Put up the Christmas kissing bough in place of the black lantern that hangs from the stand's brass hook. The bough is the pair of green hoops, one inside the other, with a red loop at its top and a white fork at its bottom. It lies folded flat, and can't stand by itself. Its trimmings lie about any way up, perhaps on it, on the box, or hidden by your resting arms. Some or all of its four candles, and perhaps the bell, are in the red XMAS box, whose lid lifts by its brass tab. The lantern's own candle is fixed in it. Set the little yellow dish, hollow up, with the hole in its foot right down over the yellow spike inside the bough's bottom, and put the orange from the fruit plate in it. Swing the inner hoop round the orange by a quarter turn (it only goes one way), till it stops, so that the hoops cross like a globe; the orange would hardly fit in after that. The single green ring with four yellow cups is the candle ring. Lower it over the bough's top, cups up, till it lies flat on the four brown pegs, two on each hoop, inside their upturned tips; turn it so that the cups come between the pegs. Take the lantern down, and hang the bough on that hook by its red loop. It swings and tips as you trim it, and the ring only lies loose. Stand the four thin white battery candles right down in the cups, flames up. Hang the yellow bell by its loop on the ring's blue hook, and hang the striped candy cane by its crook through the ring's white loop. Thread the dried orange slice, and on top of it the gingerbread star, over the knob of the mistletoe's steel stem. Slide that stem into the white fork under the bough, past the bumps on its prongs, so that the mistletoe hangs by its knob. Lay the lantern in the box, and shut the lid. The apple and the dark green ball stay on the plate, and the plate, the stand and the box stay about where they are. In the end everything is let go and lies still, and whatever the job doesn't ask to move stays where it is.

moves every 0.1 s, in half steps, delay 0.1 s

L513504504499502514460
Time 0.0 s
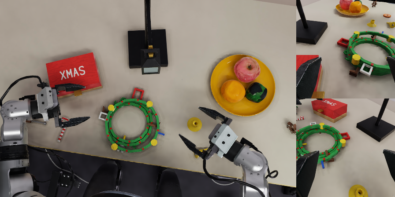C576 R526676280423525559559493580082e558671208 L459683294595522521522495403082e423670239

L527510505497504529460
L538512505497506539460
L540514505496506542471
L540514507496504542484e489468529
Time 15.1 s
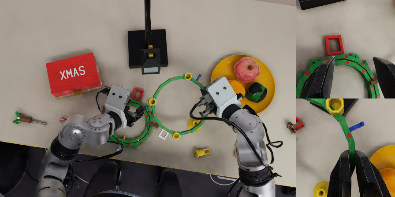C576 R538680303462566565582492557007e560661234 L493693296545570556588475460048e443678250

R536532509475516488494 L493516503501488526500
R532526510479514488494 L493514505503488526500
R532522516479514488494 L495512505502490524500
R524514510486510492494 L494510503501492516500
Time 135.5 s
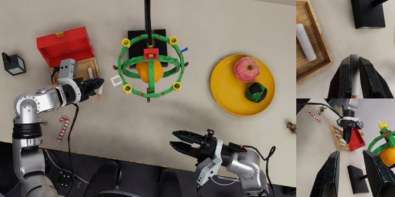C576 R514668269406509532511417555029e561668212 L469692311567556549569429486010e431670252

R487512507543496482500 L552464474507510452491
R487512507543496482500 L552462472505510452491
R489512506545496479500 L553462468505510452491
R489510508545496481500 L553460466505510452491
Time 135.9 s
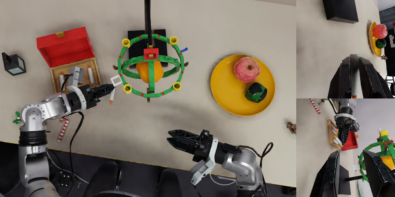C576 R512670271406510533501405532029e557673215 L479688305582535545547413482010e433674247

R487512507543496480500 L554460463503510453491
R487512507543496480500 L554458461503510453491
R487512507543496480500 L555456457503512453491
R487512507543496482500 L556458451503514453491
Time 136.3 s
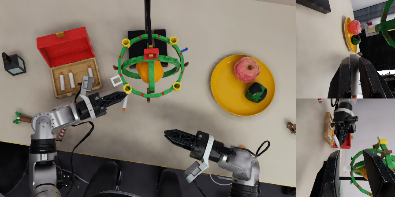C576 R510672272407512535489401506029e552677219 L488684299591511540520404480010e438679243

R487512507541496482500 L555458449502516455491
R489510504535496483500 L548464452501514463491e537522479
R490508502530496486500 L537472460501512471491e534516483
R492504500517496493500 L530478464500512478491
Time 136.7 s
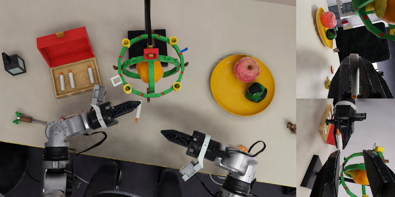C576 R509674273408513537480403484029e547680222 L497678291594489534495402480010e443683239

R492502500507496497500 L521484472501508484491
R491500498 L521484474499508486491
R491496498e511494496 L520486476500508488491
R491496498e513494495 L516486479500506488491
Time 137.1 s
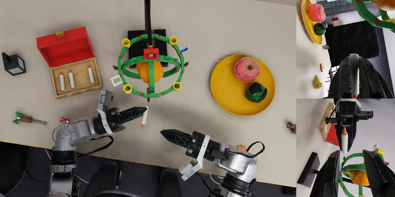C576 R509674273408514537478404481029e546680223 L501676287593481530487403481010e446684236

R489500498 L514486479500506488491
R491498498 L515488481500506490491
R496498499 L513488481500506490491
R498496498 L513488483500506492491
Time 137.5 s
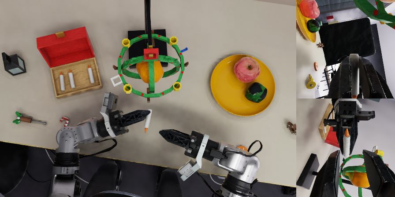C576 R508674273408514536478404481029e547679222 L503675285593477529482403482010e448685235

Re513494493 L508490486501504494491
Re513494493 L506492491
L505494493
L503494493
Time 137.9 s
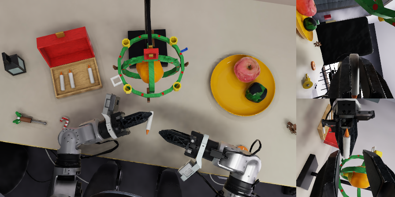C576 R508674273408514536478404481029e548679222 L503674284593476528481404482010e448685235

L503494493
L503494493
L503494493
L501494496
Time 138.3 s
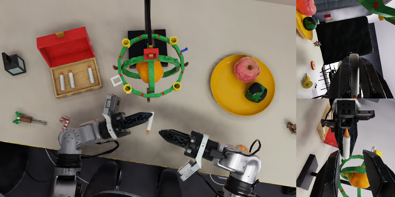C576 R508674273408513536479404481029e548679222 L504674284593476527480404482010e448685235

L500496498
hold
hold
hold
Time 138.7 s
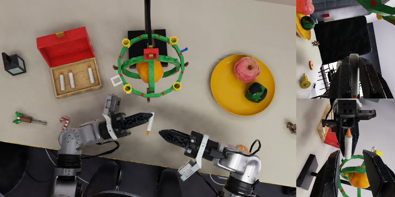C576 R508674273408513536479404481029e547679222 L504674283593475527479404482010e448685235

hold
R487504507500504502500
R476508511501508504500
R472508513501510504500
R478508514500510500500
R482506512500506498500e499502492
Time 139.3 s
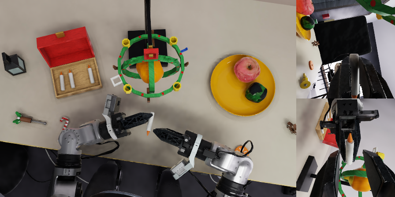C576 R503675275409511540480404481029e544681221 L504674283593474527479404482010e448685235

R483504509e506498491
R485504507500502500500
R483500507
R485500505
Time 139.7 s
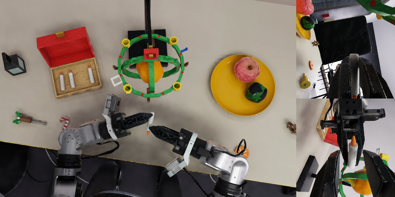C576 R501676276410512542479404482029e544681220 L504674283593474527479404482010e448685235

R483500505e504498499
R487500505e510496498
R490500502500500500471
R494498501500500500471
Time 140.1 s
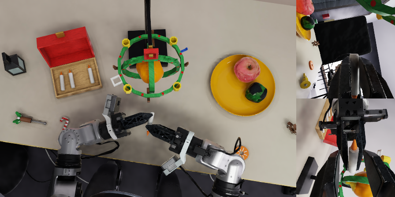C576 R499676277410511542479404482013e544681220 L504674284593475527479404482010e448685235

R498498500500500500485
R498500500500500500491
R498500500500500500491
R500500500500500500491
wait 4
L500498500500500500514
L500498500500500500511
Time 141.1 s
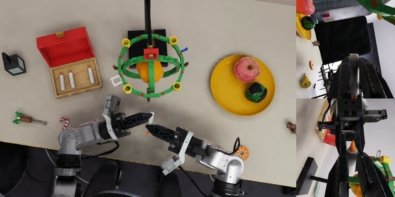C576 R499676277410512542479404482010e544681220 L504674284593475527479404482012e448685235

L500498500500500500508
hold
hold
hold
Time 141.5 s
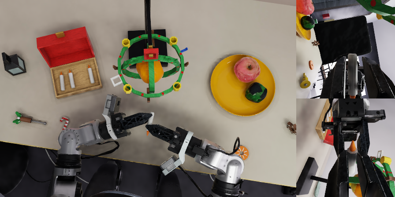C576 R499676277410512542479404482010e544681220 L504674283593475527479404482020e447685234

L477508496
L451516491500498502500
R520478506487504507491 L443526509501494516500
R541458511476508511491 L447530530501490528500
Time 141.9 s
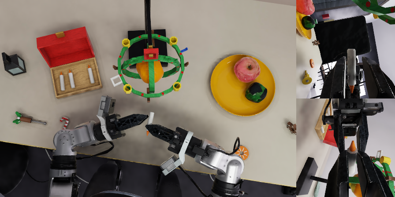C576 R500675277410512542479404484010e546680220 L497676283593477528482404481020e444684234

R536456509476508513491 L464522533501490524500
R537450511470510516491 L458522538499488529500
R542446517465512517491 L454526545500486535500
R549442521461514520491 L443530554500482541500
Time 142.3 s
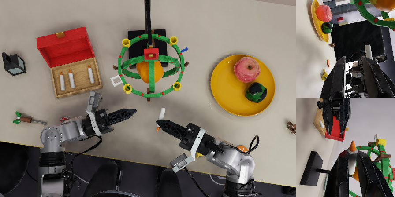C576 R508667280412514546485401502010e553675220 L490680289594495533502402479020e439682237

R545444524460514524491 L441530552498482541500
R546452528460514524491 L436528551498480543500
R546456530459514522491 L434528551500480543500
R547462534458514524491 L434526549500480543500
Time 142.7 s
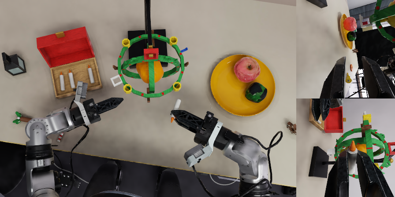C576 R516659284414514550499404526010e560668221 L481685298589518542528406481020e434678241

R546466536458514524491 L432526551500480545500
R542468541460512526491 L436526549498480545500
R541470543460512524491 L438524546498480545500
R538470548460512524491 L440522540496482545500
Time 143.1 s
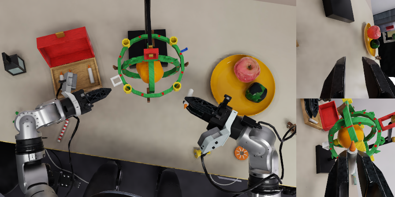C576 R522653291415513551516414548011e562663226 L471689305577540550553417485020e431674245

R534470551460514524491 L442522537497482547500
R527468554460514526491 L447518530494482546500
R523468555460514524491 L448516526494480546500
R515468556460514524491 L449510522492480544500
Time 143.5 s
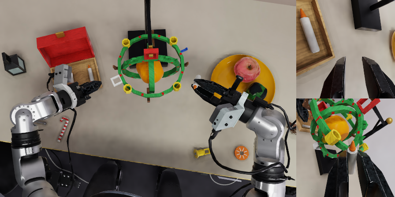C576 R526647300417513554531431565011e562658233 L463693311558560555575434494020e430671249

R509470557458512526491 L451508519492480544500
R501472557458512526491 L450504518492480542500
R496472556458512524491 L448504514492480542500
R488476553459512522491 L445502510492480544500
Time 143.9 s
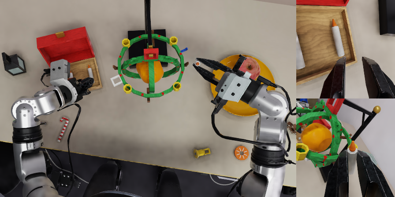C576 R524640311418514556546457578011e559652243 L455695313531577556591459506020e431669253

R481478552459512522491 L445502508490480545500
R477486549459514520491 L450500505489480541500
R478488543465512519491 L454498503490482534500
R482490532472510513491 L460498502493484528500
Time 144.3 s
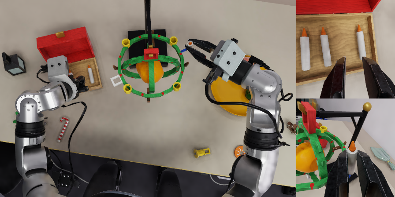C576 R519638318419517557553479582011e554647249 L449695313510585553597480515020e432668255

R484492525479508510491 L466496502494488523500e510496510
R486490521485508507491 L470494504495490519500e510498510
R487490517487506507491 L474496503497490517500
R488488514491504506491 L474496501499490514500
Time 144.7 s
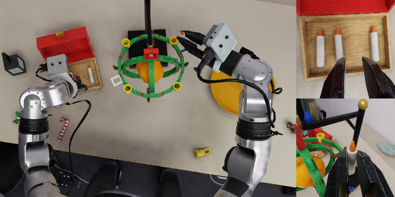C576 R516638322421519558557492582011e550644253 L446695313498587550598491519020e434667257

R490490512493504505491 L480496502498492513500
R490488512495504505491 L480492504500492512500
R490486512495502505491 L483494505500492510500
R492486510494502503491 L482496503500492508500
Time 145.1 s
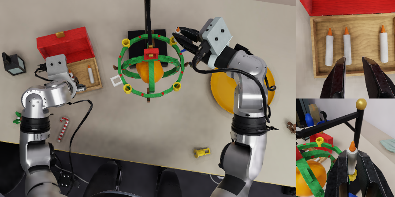C576 R514638324421519558559499581011e548643255 L444696313491587548598498522020e434667257

R497488507 L487494505499494506500
R500490502 L487494505501496504500
R500488500 L491494504
R500488500 L491494504
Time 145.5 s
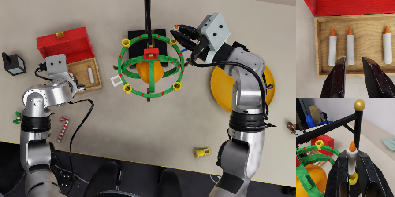C576 R513638325421520558559502580011e547641256 L443695313489587547597500523020e434667258

R500488500 L491494504
R500490500 L491494504
R502492500 L491496504
R502494500 L493496503
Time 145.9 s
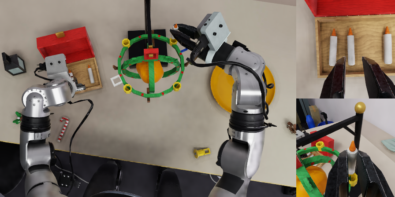C576 R513637325421520558559501581011e547641256 L443695313489587548597500523020e434667258

R502496500 L494498503
L496498503
hold
hold
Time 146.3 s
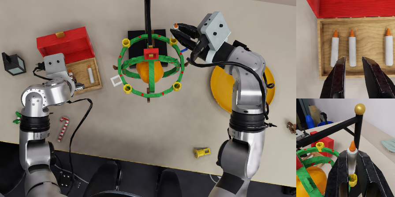C576 R513637325421520558559500580011e547641256 L442695313488587548597500524020e434666258

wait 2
R500506502 L498518511500498500500
R500512502497502496491 L496534521
R500512502 L495532517
R498522500 L497530515
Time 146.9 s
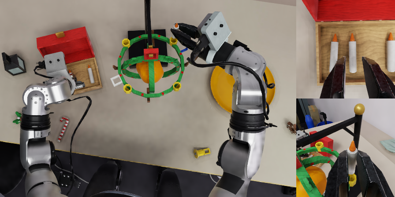C576 R513637325421520558560500580011e547641256 L441698316488587548597500525020e435666258

R498530500 L499528514498498500500
R498526500 L500522512
R494518499 L500520510
R493514497 L501520508
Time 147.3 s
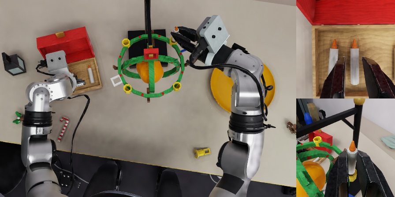C576 R513641325422522559560500580011e547643255 L441702318487587547597500526020e435665259

R493512497 L501518508
R494510499 L501510504
R496512501 L500504502
R496518501
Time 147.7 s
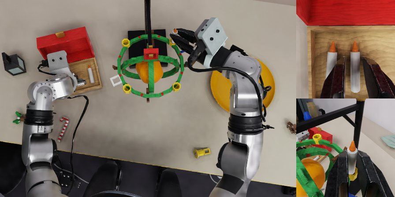C576 R513643325422522559560500580011e548645255 L441704318487587547597500526020e436665260

R496520501
R496518503
R496512501 L502502502500500500480
R498508500 L502502502500500500480
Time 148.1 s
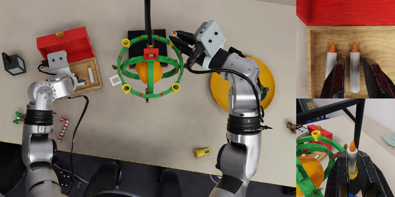C576 R513645325422522559560500580011e548646255 L441704319487587547597501526010e436665260

R498506500 L502500500500500500491
L502500500500500500491
L502500500500500500491
hold
hold
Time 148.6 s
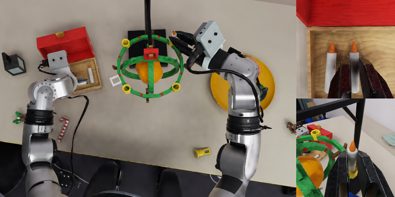C576 R513645325422522558560500580011e547646255 L441704319487587547597501526010e436665260

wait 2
R500502500500500500514
R500502500500500500513
R500502500500500500510
hold
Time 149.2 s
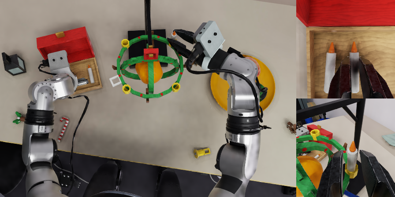C576 R513646325422522558560500580022e548646254 L441704319487587547597501526010e436665260

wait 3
R521488484 L500474500502500500491
R541478470 L500446500
R547478457502498502508 L510442500518506497491
R538482454503496507508 L512450500532510496491
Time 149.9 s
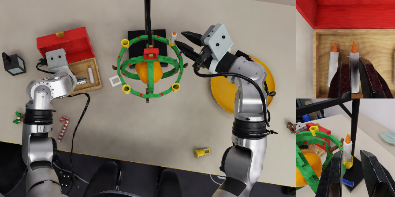C576 R519644321423522560561499579025e552648251 L441698319487586549597500526010e435666258

R539492448506496511505 L514460499542510498491
R538496444508498513500 L517454505548510497491
R540498442513498514500 L519452503549510499491
R538494442515498513500 L520448500549510499491
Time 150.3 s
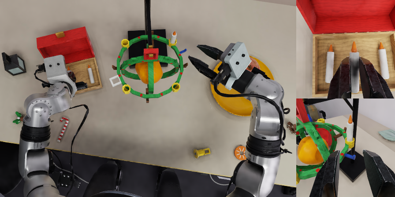C576 R528647311422515560561501579030e559654242 L444692317492569572598493518010e432671250

R540492444515498513500 L526442499549510499491
R542490443515498513500 L526436499549510499491
R542494443515498513500 L530428496547510499491
R544494443515498513500 L530424496547510499491
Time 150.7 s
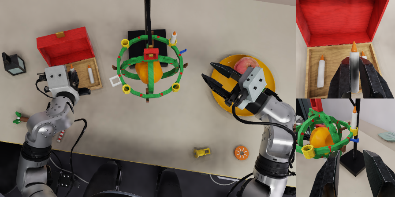C576 R535648302421505561561502579030e562659232 L449682317498547588599488509010e430675244

R543494445515498513500 L534420496545510500491
R541496447512500512500 L535420493541510500491
R531494461510500508500 L528440495529508501491
R530496464510500508500 L527444493527508501491
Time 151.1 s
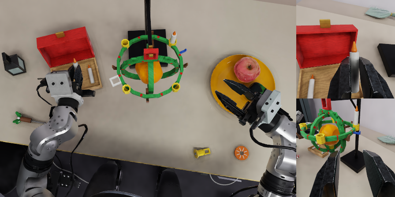C576 R542649294421496561561501579030e563663224 L455669316504526596599487500010e430675242

R531498461510498508500 L529438494529508501491
R532502463508500509500 L528440495527508501491
R533502461508500511500 L531438494526506499491
R538504454508500511500 L535434493526506499491
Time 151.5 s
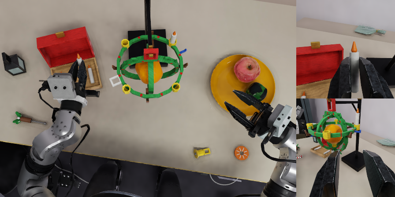C576 R546650288421490561561500579030e563664220 L459660315508512599599487494010e431675243

R532504463506500509500 L526448495520504500491
R533502461508500509500 L528452495520506500491
R538504454508500513500 L535448493524506499491
R532506463506500509500e505494471 L528456495520504500491
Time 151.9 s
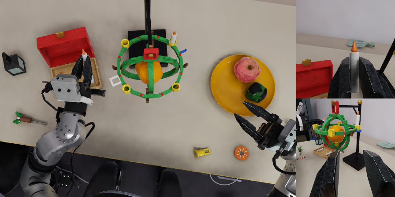C576 R553651281422482560561500579030e563665215 L466648314513495599598487487010e433675247

R537506456508500511500e507492470 L533462490520504500491
R543510447508500513500 L538458485525506501491
R538508454508502511500 L532464486520504500491
R522500476505502505500 L536470477525504501491
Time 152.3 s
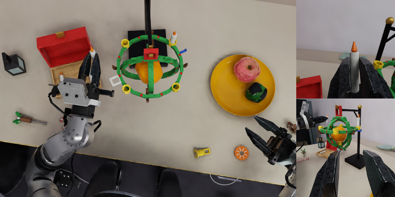C576 R559653274424476560562500579030e563665212 L472641312516482597598489482010e436675249

R508498490 L547470467529506501491
R503500493 L555472455533508504491
R503502495 L552482452531508504491
R503502495e508486490 L539490460525506503491
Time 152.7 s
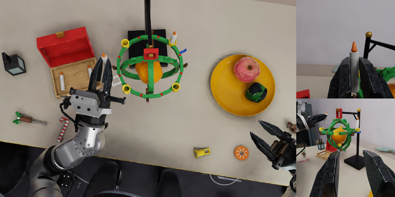C576 R559652273424475559562500579030e564665211 L481636305520465592597494476010e437676248

R503500495e508484490 L532494465519506503491e497500496
L527498469515504503491e496498499
L523500473511504504491
L518500476511502502491
